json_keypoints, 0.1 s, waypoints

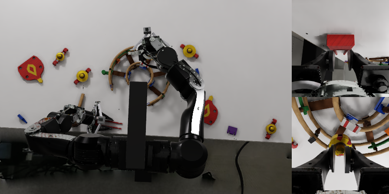R 410 -2 107, 18 1 -98, -13 99 -1, 16. L 116 142 11, -8 -80 -60, 100 -9 -1, 27. Camera 10 -17 1560, 15 1 -99, 7 -100 0
{"right": {"points": [388.4, -3.8, 225.2, 412.3, -20.1, 107.3, 407.8, 15.7, 107.0]}, "left": {"points": [125.3, 237.9, 82.7, 139.3, 140.3, 10.4, 92.2, 144.6, 10.8]}}

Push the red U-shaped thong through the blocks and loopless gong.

{"right": {"points": [382.8, -1.3, 214.7, 406.0, -10.2, 96.9, 403.4, 9.6, 96.6]}, "left": {"points": [125.1, 237.9, 82.6, 125.6, 141.5, 10.5, 105.7, 143.3, 10.7]}}
